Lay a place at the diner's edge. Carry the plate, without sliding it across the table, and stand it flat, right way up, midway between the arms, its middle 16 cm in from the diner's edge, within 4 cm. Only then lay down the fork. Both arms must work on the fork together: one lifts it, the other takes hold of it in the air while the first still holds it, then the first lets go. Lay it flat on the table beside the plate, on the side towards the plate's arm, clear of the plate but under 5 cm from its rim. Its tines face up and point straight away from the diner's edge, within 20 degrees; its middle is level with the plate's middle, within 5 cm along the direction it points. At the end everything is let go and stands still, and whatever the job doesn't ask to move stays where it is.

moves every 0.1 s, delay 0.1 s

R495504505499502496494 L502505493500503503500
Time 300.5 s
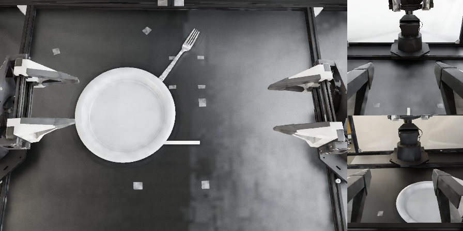C573 R541619293400496497497504600065 L461620295600498504504501400065

R489509509497504493494 L504509486501506506500
R479518518494507486492 L506523473502510513491
R471522526491509481494 L507531464503514519491
R467530531488511477492 L503540459505515523490
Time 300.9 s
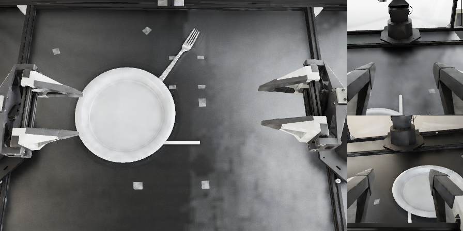C573 R537626297401510502503509600056 L462627289599510496496503400059

R467533532487511476494 L499545461507515524495
R469537530485510476492 L492550468509512525493
R471539529483509477494 L488552473511511526495
R473541527479508478492 L482552481514508525492
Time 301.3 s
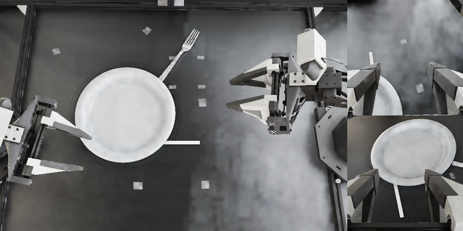C573 R526642308410543512523522595047 L460646276589542482477508403050

R474541526476508479494 L479553486517507524495
R473541524471509481492 L476549495522507522493
R473542523471508482494 L475548502525506521495
R473540522470507486491 L475543511528504518492
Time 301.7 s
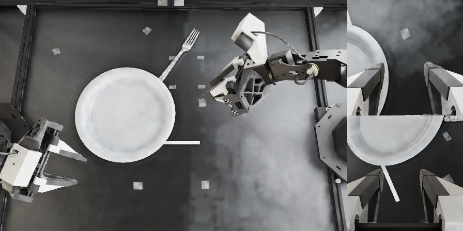C573 R519660317429570503542539582037 L452665271570570487464518408041

R473539522469506489494 L476538517531504515494
R472537524467506493492 L479530523533504511493
R471534526465507497494 L482525527534504508495
R475525525470506501500 L487517529535505504493
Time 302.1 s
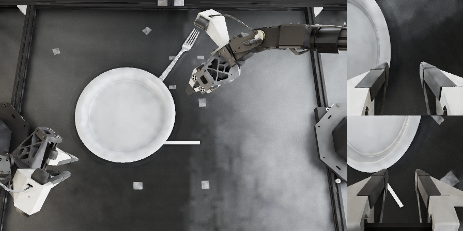C573 R511679324441578478558560556027 L444678277555582513455543422032

R478516524475505504500 L491512529536506501494
R484503516486503505500 L495505524531507498500
R488493508494501505500 L498501520527507497500
R491488503499499505500 L500499513517504497500
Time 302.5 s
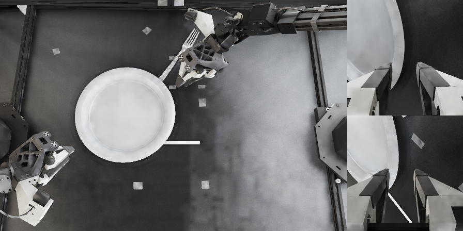C573 R506688331439570462563572531025 L441683284555573540448568448025

R493486501501498505500 L500498509509501498500
R494486502502498504500 L500498506503500499500
R494486502503498504500 L500499505
R495486502503498504500 L500499504
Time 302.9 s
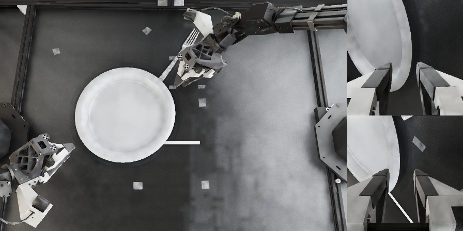C573 R505688331438568461562573530025 L441683286558568545447573457025

R496487501502499503500 L499499504
R496489501501500503500 L499499504
R497491501 L500499503
R499495500
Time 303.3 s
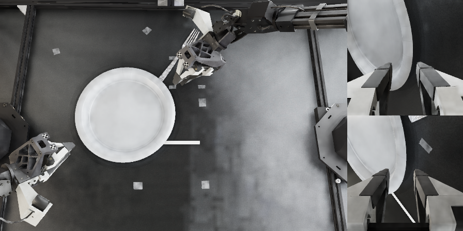C573 R504686331437567461560574531025 L441683287558568546447574458025

R499497500
hold
hold
hold
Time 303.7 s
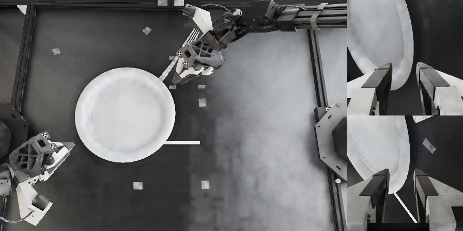C573 R504685332437567461559574531025 L441683287558568546448574457025

R498503499 L503505504
R496506497 L506510508500500499500
R488515492 L509519514
R481524488 L511525518
R480528484 L511524517
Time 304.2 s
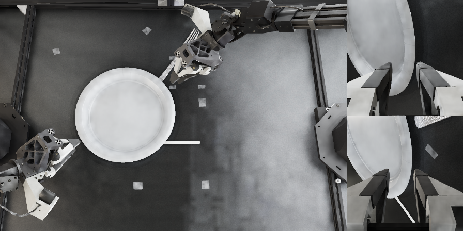C573 R501687332435566462559575531025 L444687290559567546450575456025

R481525484 L510521515502501502500
R488519488 L508514509501502502500
R492514492 L505509506
R496510494 L502505503
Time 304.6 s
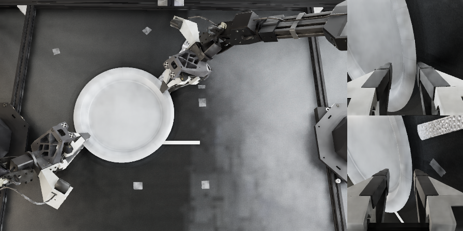C573 R496692328435566462559575531025 L447693295558567546449574456025

R498508495 L500503502
R500508495 L499502501
R500507494 L498502501
R500507494 L498502501
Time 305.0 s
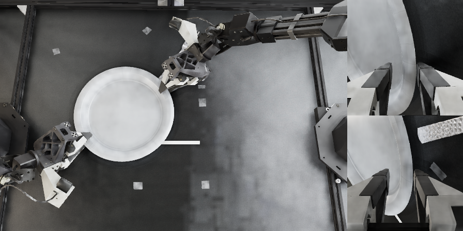C573 R495693328435566462559575531025 L448693296559567546449574457025

R500505495 L498502501
R500503499 L498502501
L500501500
hold
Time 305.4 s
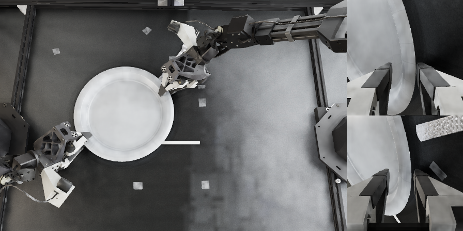C573 R495694326436567461559574531025 L448694296558567546448574457025

hold
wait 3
R501500500500500500475 L500500500500500500475
R501500501500500499475 L500500500501500500475
R501500500500500499487 L500499500500500500487
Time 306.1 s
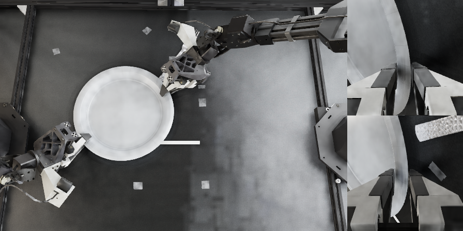C573 R495694327437567461559574531014 L448694296558567546448574457014

R500500500500500500487 L500499499500500500487
R500500500501500500487 L500499499500500500487
hold
hold
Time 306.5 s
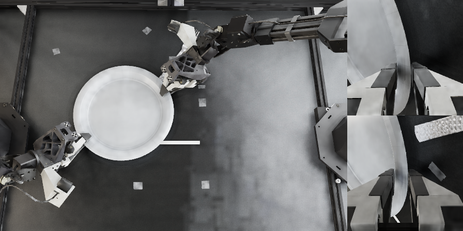C573 R495694327437567462560574531014 L447694296558567546448574458014

hold
hold
R501496500 L501495499
R501492499 L501491500
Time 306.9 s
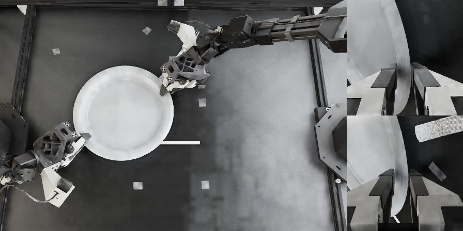C573 R495694327437567462560574531014 L447694296558567546448574458014

R502482499 L503483497
R502474498501498500490 L505475495
R507474488501497501490 L511475483500497499490
R511477479501495501490 L517479472499495498490
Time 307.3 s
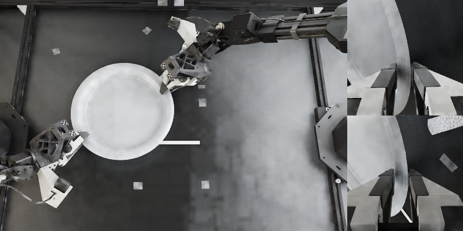C573 R495689326437567461560574531014 L448688295557567547447574458014

R518485466500493500490 L525486456499494498490
R522491457500492500490 L531492446500493499490
R525494452500492500490 L535496440500492500490
R526496450500491500490 L536498437500492500490
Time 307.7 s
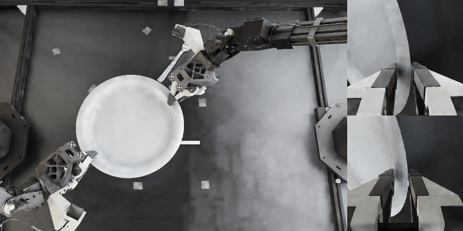C573 R501684315440567457557574536014 L456683280554567551452574453014

R526497448500491500490 L537498437500491500490
R526497449500491500490 L538498436500491500490
R526498449499491500490 L537500436500492500490
R526499449499491500490 L537500437499492499490
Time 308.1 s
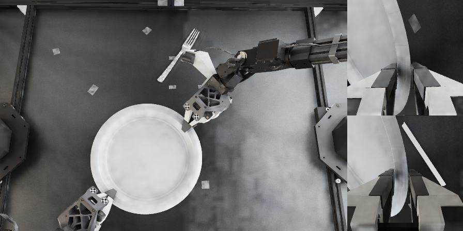C573 R510683298445568451553574543014 L469682258548567557457574449014

R524500450499492500490 L536501440499492499490
R523500452499492501490 L534500441499492499490
R521500459499493501490 L530500449499494499490
R518500465500494500490 L525501457499495499490
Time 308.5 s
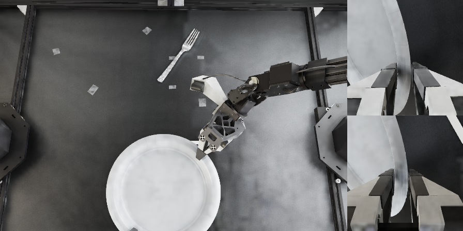C573 R518684281450568445548574548014 L482683238542567562463575445014

R513505474500495500490 L518504468499496499490
R510509480499497500490 L513507475498497499490
R507514487 L508511484
R506519491 L505514490
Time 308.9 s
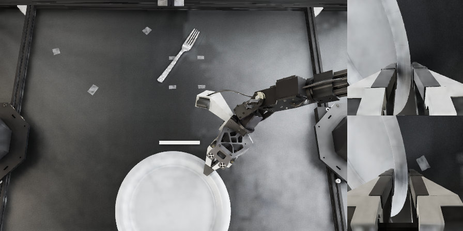C573 R522685274452567444545574550013 L488686229538566565466575443014

R504520494 L503514493
R505519495 L503513495
R505516495 L502510495
R504514496 L502508496
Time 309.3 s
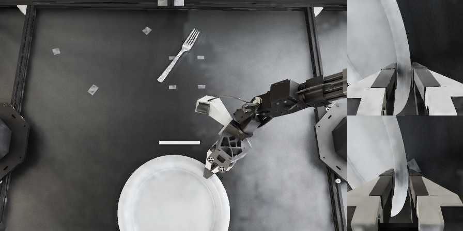C573 R522690273452567443544574550013 L488691228538566565466575443014

R504512496 L502505496
R504510496 L502504495
R504508497 L503501496
R505506497 L503500496
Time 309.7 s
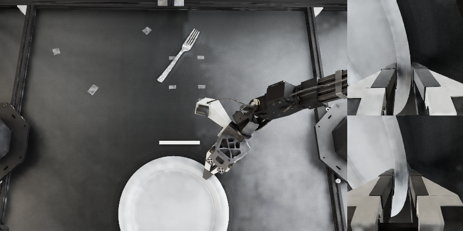C573 R522693273452567443544574550013 L488694228538566565466575443014

R504504497 L503498496
R504504497 L503498496
R505504497499499499514 L503498496499500499514
R505504497499499499512 L502497496499500499512
